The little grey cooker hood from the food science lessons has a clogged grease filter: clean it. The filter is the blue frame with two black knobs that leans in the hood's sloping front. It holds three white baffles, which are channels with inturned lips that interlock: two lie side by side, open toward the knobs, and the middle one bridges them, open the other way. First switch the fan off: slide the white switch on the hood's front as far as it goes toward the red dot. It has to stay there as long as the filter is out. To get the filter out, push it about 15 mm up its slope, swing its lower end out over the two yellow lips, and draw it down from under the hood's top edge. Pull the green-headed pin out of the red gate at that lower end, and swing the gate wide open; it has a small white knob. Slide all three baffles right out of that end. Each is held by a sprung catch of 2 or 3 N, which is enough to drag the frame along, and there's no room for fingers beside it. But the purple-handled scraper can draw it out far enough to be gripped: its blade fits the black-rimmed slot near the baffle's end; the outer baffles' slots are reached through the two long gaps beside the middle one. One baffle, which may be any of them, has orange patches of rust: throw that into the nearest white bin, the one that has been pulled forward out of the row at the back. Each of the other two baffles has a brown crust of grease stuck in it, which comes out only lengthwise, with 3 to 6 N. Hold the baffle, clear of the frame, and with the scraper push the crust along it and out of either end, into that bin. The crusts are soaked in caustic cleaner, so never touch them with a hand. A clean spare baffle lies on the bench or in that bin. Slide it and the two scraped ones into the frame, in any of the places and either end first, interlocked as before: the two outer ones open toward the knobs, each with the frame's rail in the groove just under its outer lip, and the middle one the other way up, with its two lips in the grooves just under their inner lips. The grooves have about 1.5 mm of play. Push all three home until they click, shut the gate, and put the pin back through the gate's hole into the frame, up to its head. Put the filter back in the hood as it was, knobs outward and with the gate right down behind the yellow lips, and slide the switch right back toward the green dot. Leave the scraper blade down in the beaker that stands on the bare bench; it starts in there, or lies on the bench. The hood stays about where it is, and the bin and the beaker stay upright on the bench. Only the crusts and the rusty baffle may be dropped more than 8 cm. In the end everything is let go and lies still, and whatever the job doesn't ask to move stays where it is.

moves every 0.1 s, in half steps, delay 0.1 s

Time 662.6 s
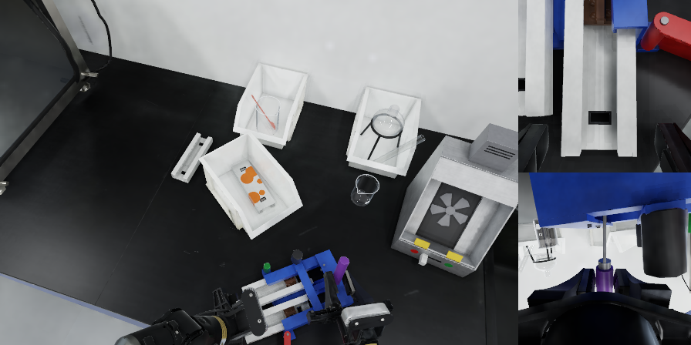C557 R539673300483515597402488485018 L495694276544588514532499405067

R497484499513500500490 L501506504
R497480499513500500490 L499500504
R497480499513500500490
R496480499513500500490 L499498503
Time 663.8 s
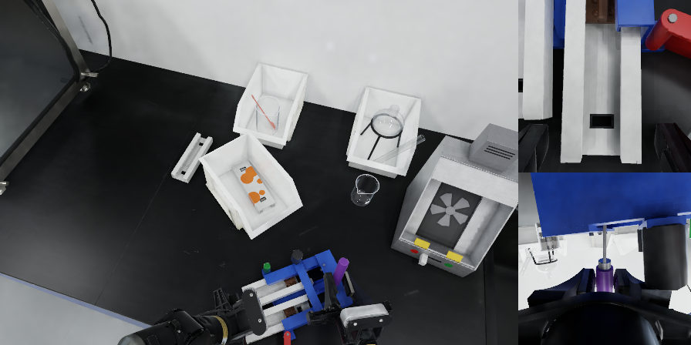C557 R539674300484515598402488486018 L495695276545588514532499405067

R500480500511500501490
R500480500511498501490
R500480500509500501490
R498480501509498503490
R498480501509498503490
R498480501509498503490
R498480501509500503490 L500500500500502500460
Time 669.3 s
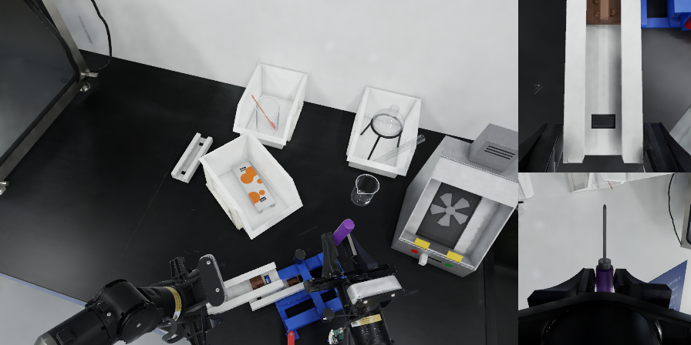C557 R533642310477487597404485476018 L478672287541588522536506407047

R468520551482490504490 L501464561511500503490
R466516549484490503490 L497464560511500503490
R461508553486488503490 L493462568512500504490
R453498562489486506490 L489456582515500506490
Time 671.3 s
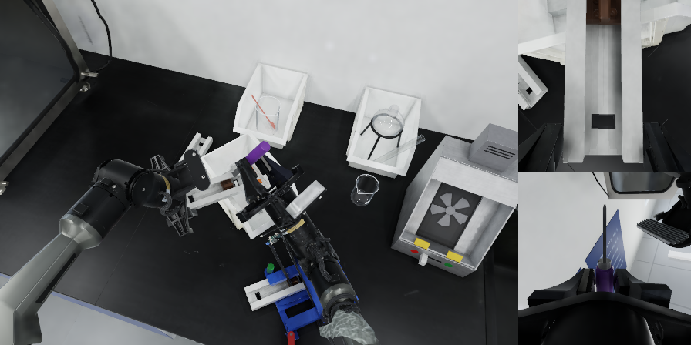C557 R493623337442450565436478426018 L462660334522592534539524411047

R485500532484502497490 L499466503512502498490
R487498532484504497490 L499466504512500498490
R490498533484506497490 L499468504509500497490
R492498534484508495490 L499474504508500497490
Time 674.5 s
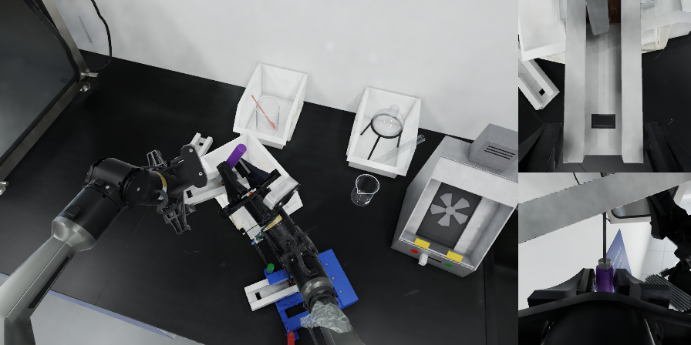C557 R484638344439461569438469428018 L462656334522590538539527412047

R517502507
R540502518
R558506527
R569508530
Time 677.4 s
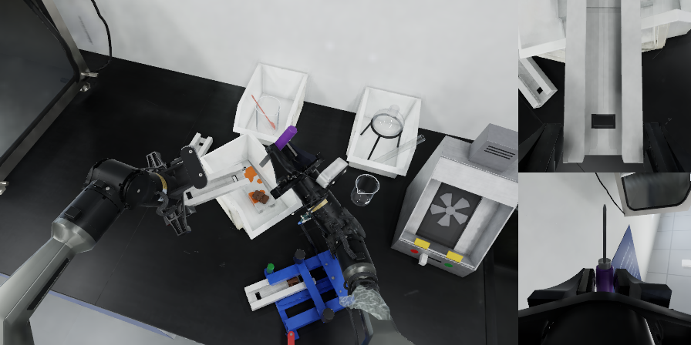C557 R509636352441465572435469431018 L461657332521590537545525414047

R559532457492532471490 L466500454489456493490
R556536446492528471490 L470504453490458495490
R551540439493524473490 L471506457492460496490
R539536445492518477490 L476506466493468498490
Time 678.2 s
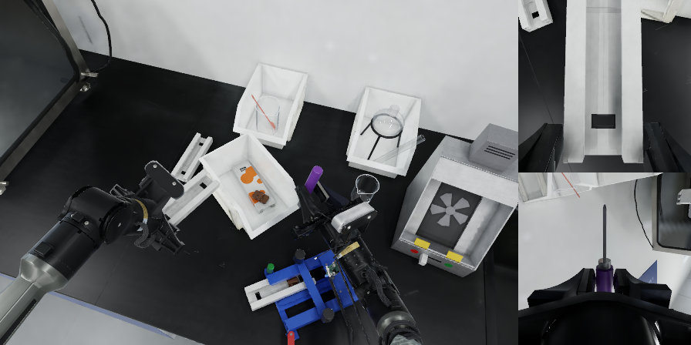C557 R524645334454489588414483453018 L452656319511592537576516437047

R527550430492512477490 L473512469496470499490
R525548429493510479490 L470514468496470501490
R523550429493508479490 L471514470496470501490
R520552428491506480490 L471516470494470502490
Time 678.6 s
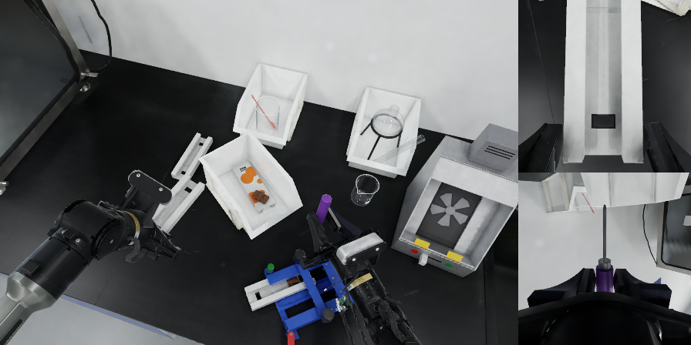C557 R530652320461501592408492461018 L448657313506592538587513452047

R518552429491506480490 L471516470494470502490
R508542455496502487490 L470522468496466501490
R502530480498500494490 L470526466497460503490
R497522499 L476534472497456503490
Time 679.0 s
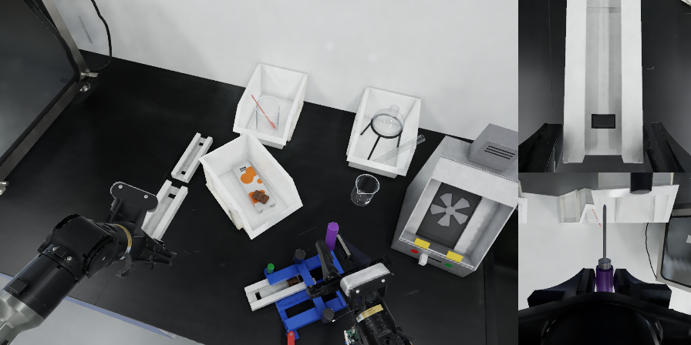C557 R533656311464508593407499464018 L444658307502592538595511470047

R494518502 L484538478499456503490
R492520503 L503550489501456502490
R492520503 L521558499503456501490
R492520503 L542564511505460503490
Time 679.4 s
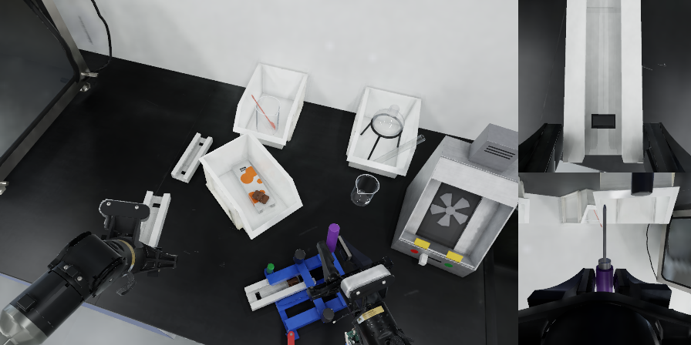C557 R533656311465507593406499465018 L444662304495592538599508493047

R494516502 L554572516505466503490
R494510502 L544564513504476505490
R496504499 L546562510506478504490
L549564507508478506490
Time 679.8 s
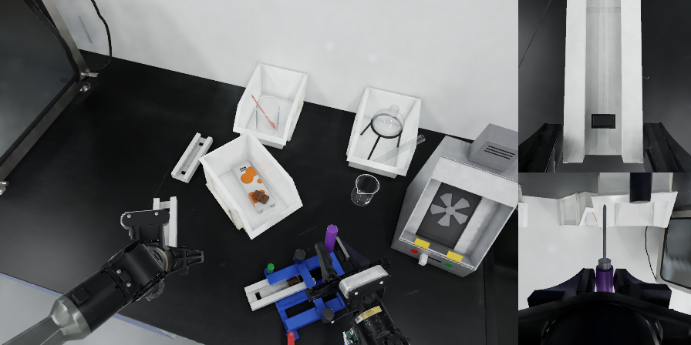C557 R533658311464507593407498464018 L455671305491591540599504514047

L544560506508480506490
L547560501508482504490
L548560499509482503490
L546558497509482503490
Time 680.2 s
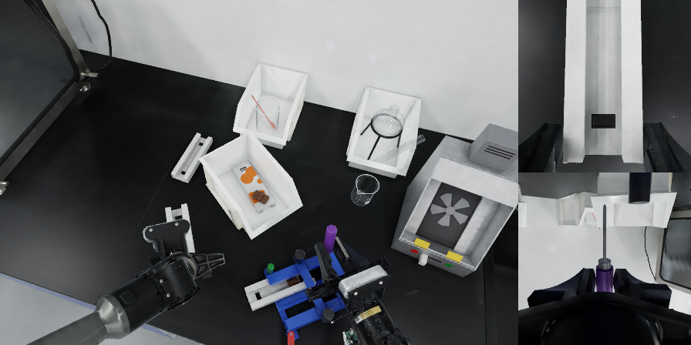C557 R532658311463507593407499463018 L464681304489590542596500526047

L534558499510486505490
L519554500509492508490
L509548501507496508490
L500542500504498511490
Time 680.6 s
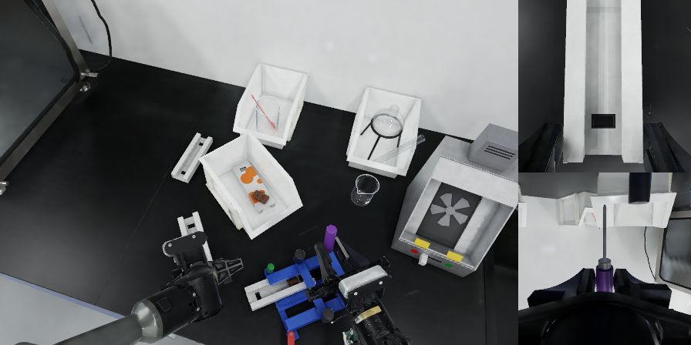C557 R532658311463507593407499463018 L472688304490589545594494533047

L493536498502498512490
L487534498501500515490
L483530499501502515490
L479530501501502516490
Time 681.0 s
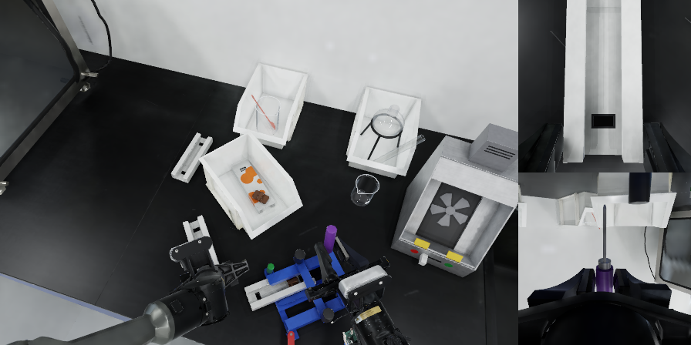C557 R532658311463507593407499463018 L474692303490589545593493535047

L477530501501504516490
L477530501501504516490
L479526501501504516490
L479520501501502516490
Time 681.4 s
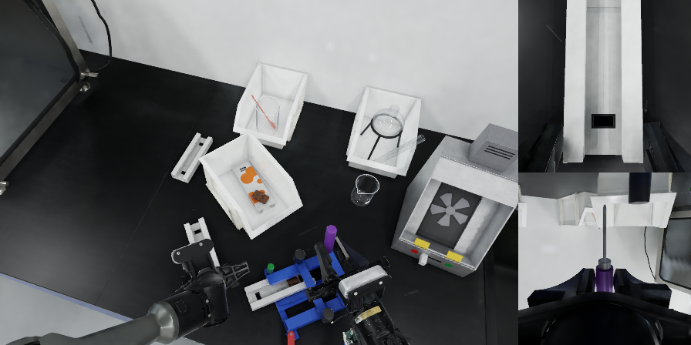C557 R532658311463507593407499463018 L474696303490588545593493535047

L478514499501502516490
L477512499501504515490
L477510499501504515490
L477510499501504515490
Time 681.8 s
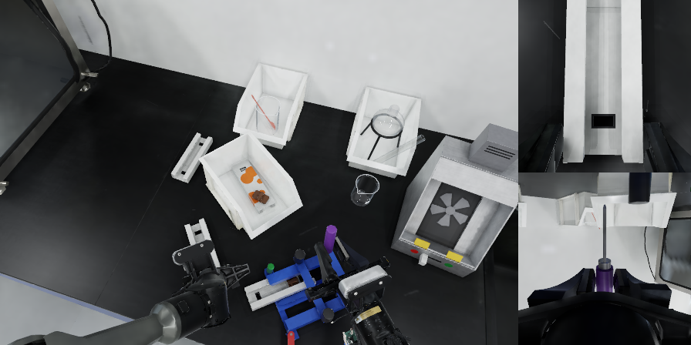C557 R532658311463507593407499463018 L474696303490588545593493535047

L475508502501502516490
L479506501501502515490
L482504497499500511490
L487504498499500509490
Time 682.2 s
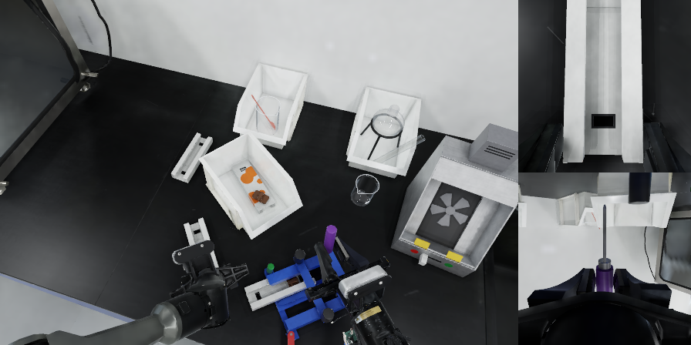C557 R532658311463507593407499463018 L473697304487588546594496534047

L491504497
L495504497
L497504499
hold
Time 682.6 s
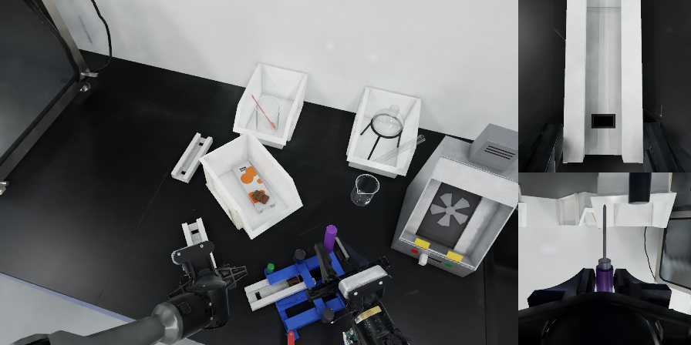C557 R532658311463507593407499463018 L472697304485587546594498533047

hold
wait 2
L497502499500498500515
L497502499500498500515
L497502499500498500513
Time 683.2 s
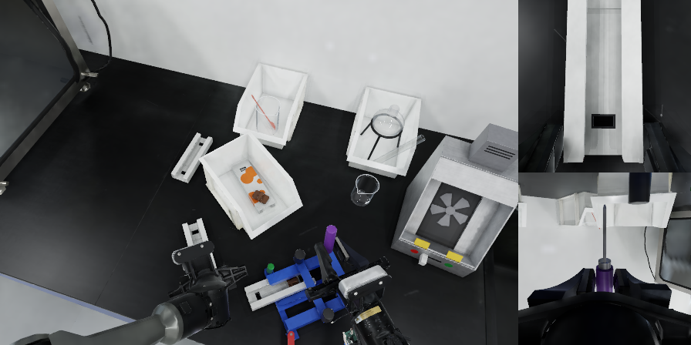C557 R532658311463507593407499463018 L471697303484587546594500534059

hold
hold
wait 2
L506462492499502498500
L509422482499504496500
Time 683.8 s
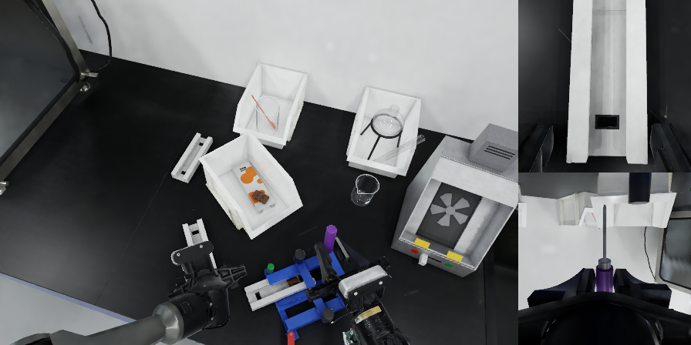C557 R532658311463507593407499463018 L471697303484587546594500534061

L515410474496520495509
L523414473494534489509
L528436476494544487505
L528454476496548487500
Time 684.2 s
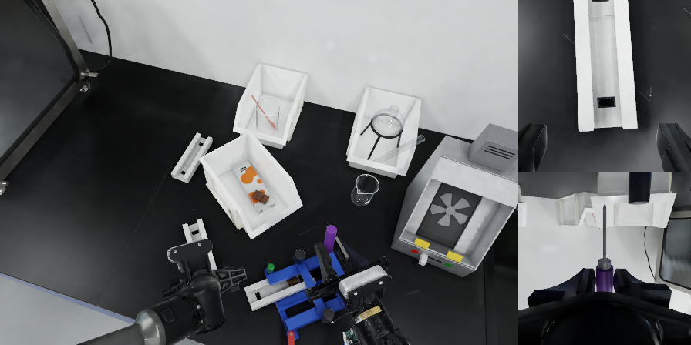C557 R532658311463507593407499463018 L472685299491589544598499521069

L531462479499550485500
L534462482503552482500
L535456486506552481500
L537454485510550480500
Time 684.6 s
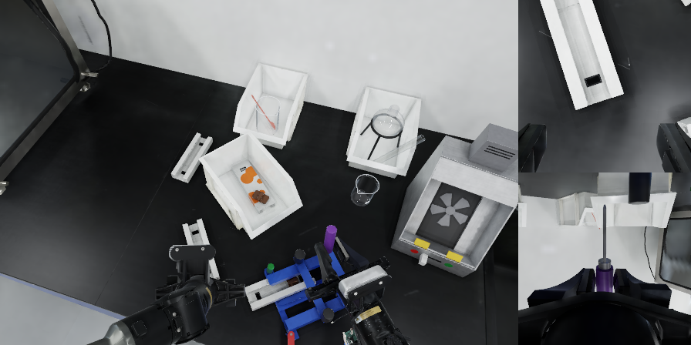C557 R532658311463507593407499463018 L474682295504590542600497497069

L539452489514550479500
L540452493516548478500
L543454503522548476500
L545456508526546477500
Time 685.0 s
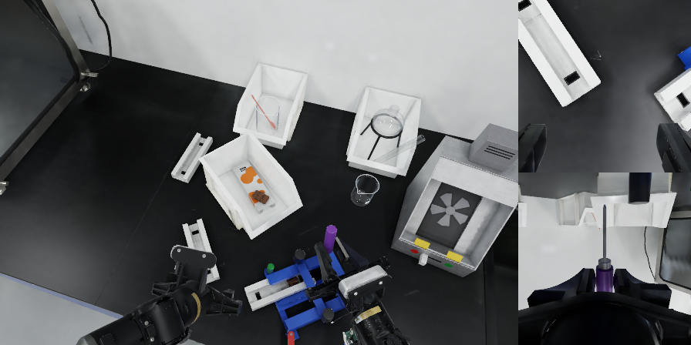C557 R532658311463507593407499463018 L476677291521588543594493468069

L550462517526538477500
L554466522525530475500
L555468526523524473500
L555466526523522473500
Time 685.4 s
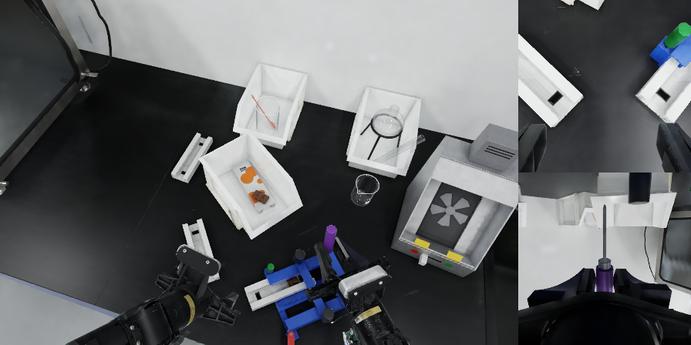C557 R532658311463507593407499463018 L478676292532583545588492452069

L557470532529528473500
L560474535534534476500
L563484536538540475500
L568490532538542475500
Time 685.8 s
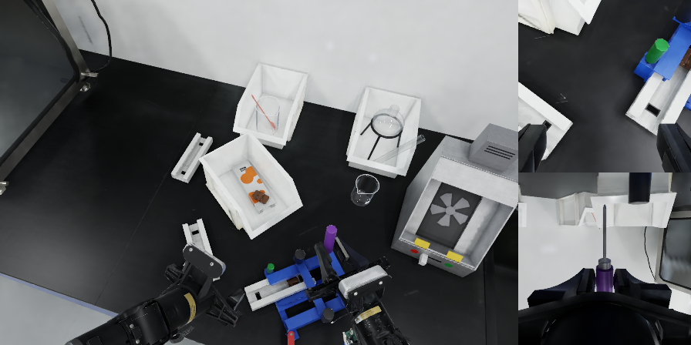C557 R532658311463507593407499463018 L483677296544575549578495438069

L568496522535544473500
L567496511531546473500
L563494498526546470500
L559490489519542468500
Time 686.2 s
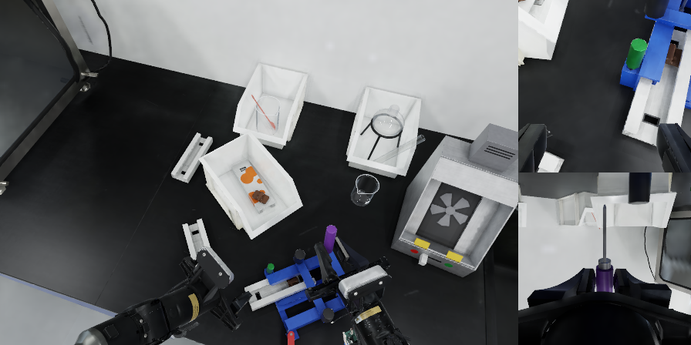C557 R532658311463507593407499463018 L488684298558568545560502420069

L554482486515534470500
L548476486511526469500
L543470490510520472500
L539466491508518472500
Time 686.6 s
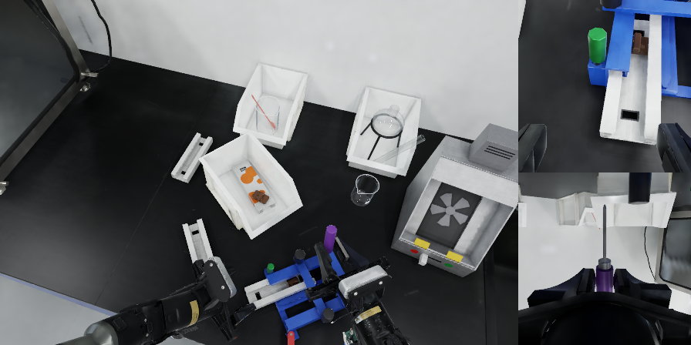C557 R532658311463507593407499463018 L491688294567564538548502412069

L538464494506514473500
L536464494506514473500
L536466494505512471500
L534464495505512471500
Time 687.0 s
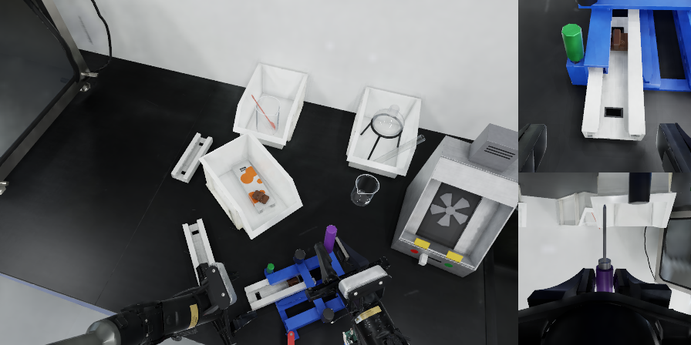C557 R532658311463507593407499463018 L493689292571562533540502408069

L532460500504508473500
L529456505504504475500
L528454508504502475500
L528454510503500476500
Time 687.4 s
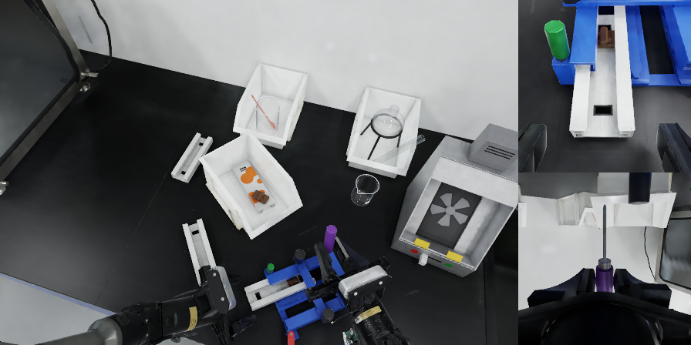C557 R532658311463507593407499463018 L493690290573561529536502407069

L528454510503500476500
L528454510503498476500
L527458510503498478500
L524462509504500480500
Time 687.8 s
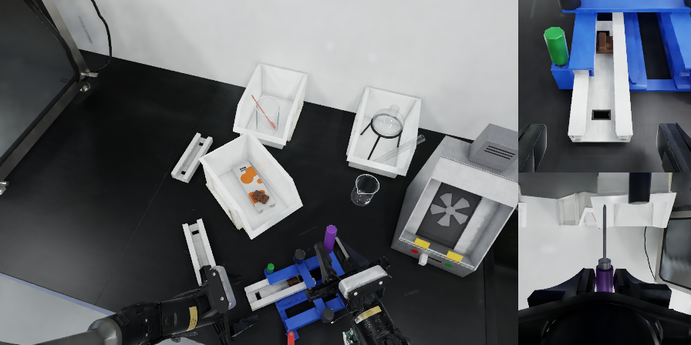C557 R532658311463507593407499463018 L494689290575559529536500407069

L517472507504500486500
L509482503504502492500
L505492503
L503496501
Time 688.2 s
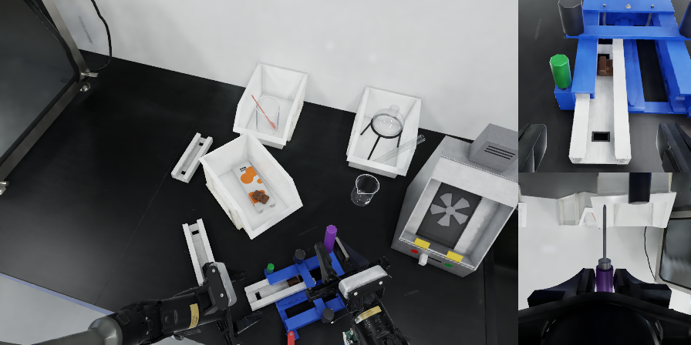C557 R532658311463507593407499463018 L496686291579553530536499407069

hold
hold
hold
R501520502 L510514505
R501538502 L518526511
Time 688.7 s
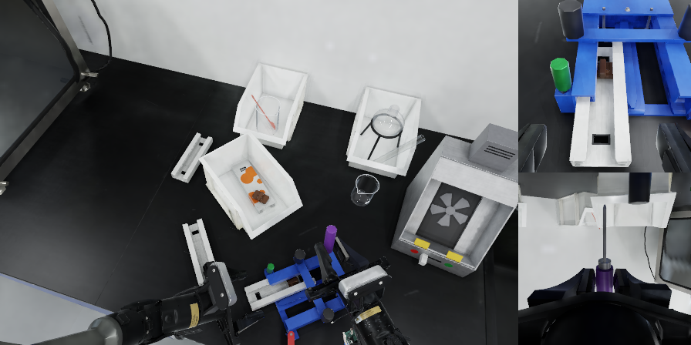C557 R532658311463507593407499463018 L497685292579553530536499407069

R501548502 L523532513
R503540503 L520528508
R503530503 L518522503
R503524501 L515518501
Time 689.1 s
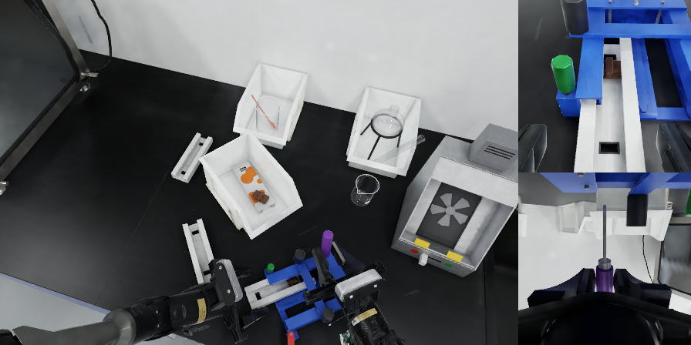C557 R532665311463508592407499463018 L500690294579553531537500407069

R503522501 L515516499
R503520501 L512514498
R503520501 L512514498
R503518501 L512512498
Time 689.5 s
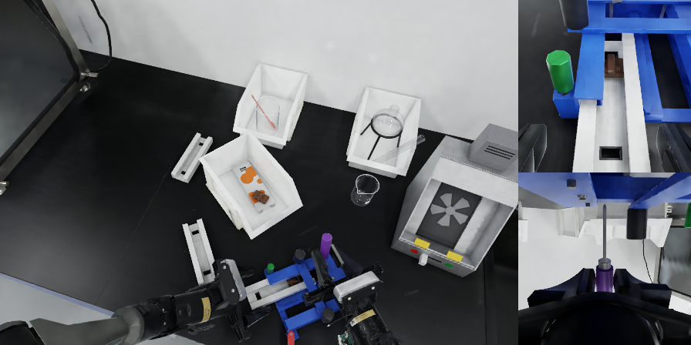C557 R532668311463508592407499463018 L501692295579553531537500407069

R503518501 L514512497
R502512499 L511508496
R502506499 L509504495
L506500494
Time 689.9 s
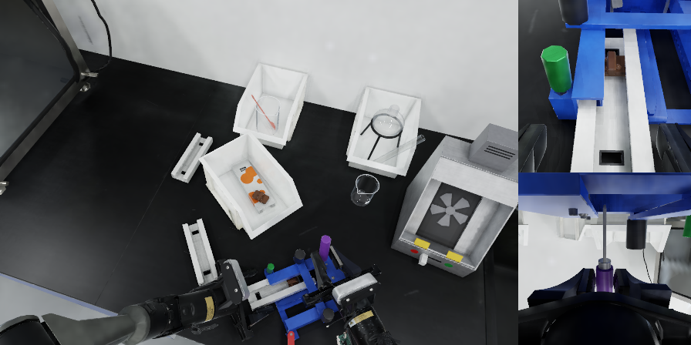C557 R532671311463508592407499463018 L502694296579553531537500407069

L504498494
L503498495
hold
hold
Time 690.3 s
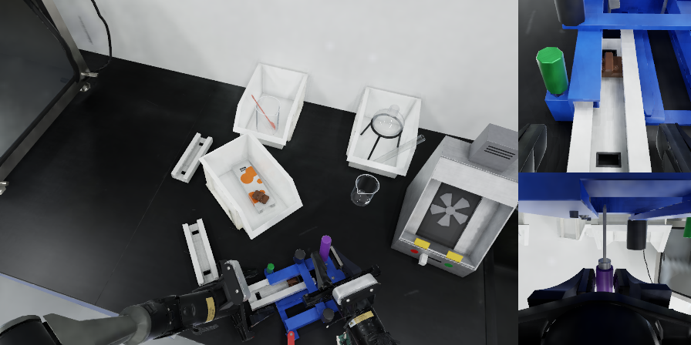C557 R532671311463508593407499463018 L502694295579553531536500407069

hold
hold
hold
L499500498499500498460
L499500498499500498460
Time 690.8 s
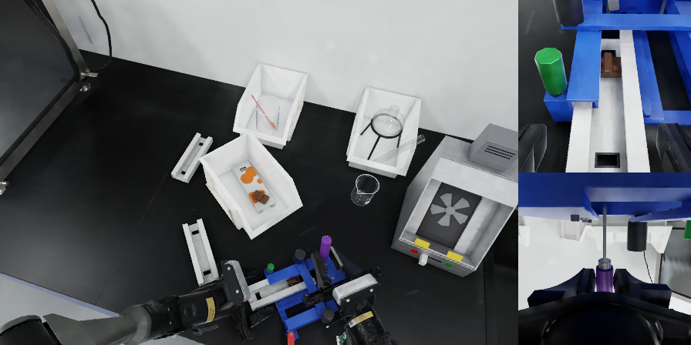C557 R532671311463508593407499463018 L503694295579553531536500407063

L499500498499500498460
L498502501500500500460
L498502501500500500460
L498502501500500500460
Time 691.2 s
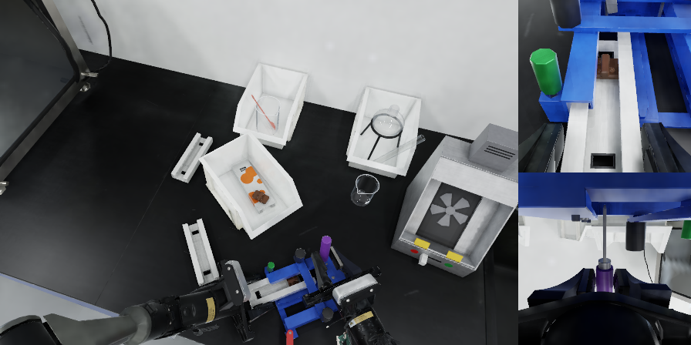C557 R532671311463508593407499463018 L503694295580552530536500407047

R505496503 L471506489
R510496505 L446508478499500503490
R510496505 L425512470
R510496505 L418514468
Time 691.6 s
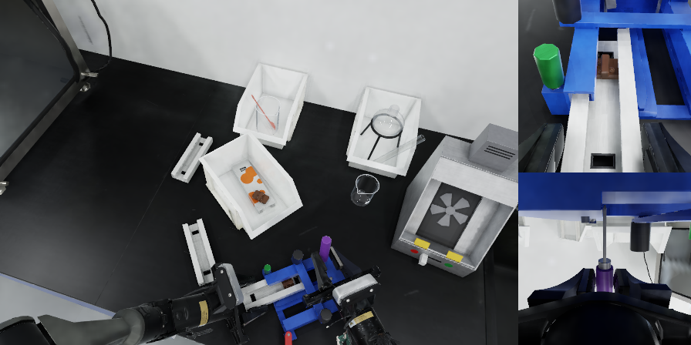C557 R532672311463508593407499463018 L498694293580551530536499407047

R510494505 L442512477
R510494505 L448512477
R510494505 L451512478497502505490
R510492505 L448514477497502505490
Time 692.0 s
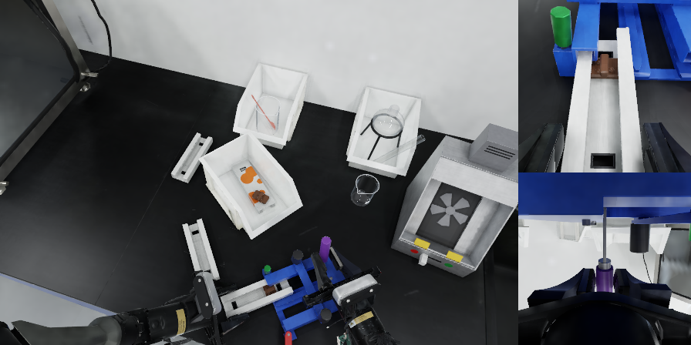C557 R532672311463508592407499463018 L488694289580551530536499407047

R508492506 L462512481497502505490
R506494506 L467510484
R504494505 L470508487
R501496502 L473506488
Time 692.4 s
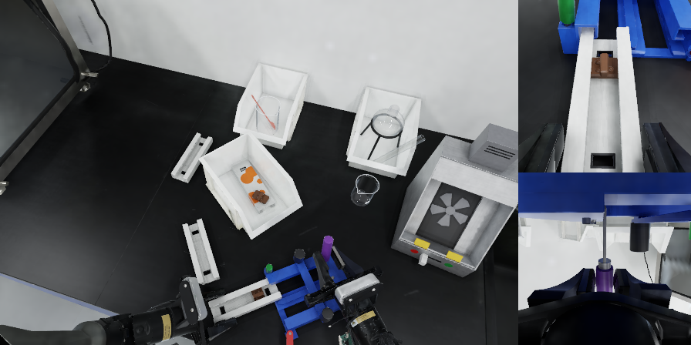C557 R534671311463508593407498463018 L483694287580552530536498407047

L475506489
L478504490501502502490
L480504490
L482500491
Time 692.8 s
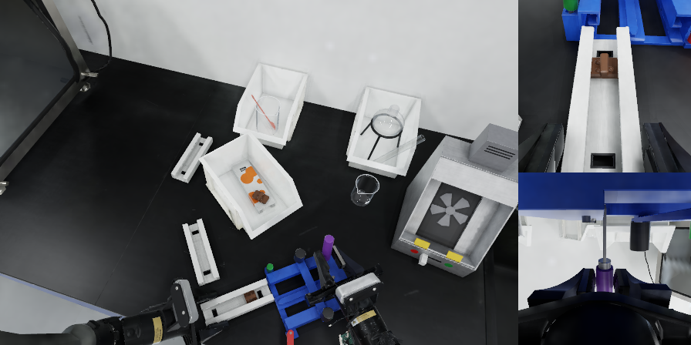C557 R534671312463508593407498463018 L479694286579553530536498407047

L487500492
L492502494
L496504495
L496504495
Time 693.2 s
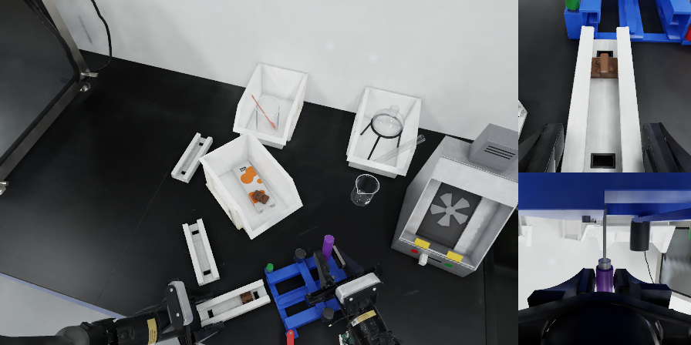C557 R534671312463508593407498463018 L477693285580552530536499407047

L496504495
L498506494
L499504496
L499504498
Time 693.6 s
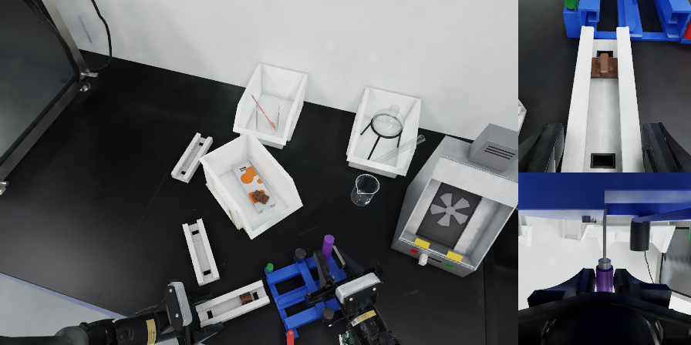C557 R534671312463508593407498463018 L477694285580553530536499407047

L499504498
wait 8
R497470499 L495474497
R495442497 L491450497
R493424498 L485432499498496501490
R491432499493502498490 L482428504
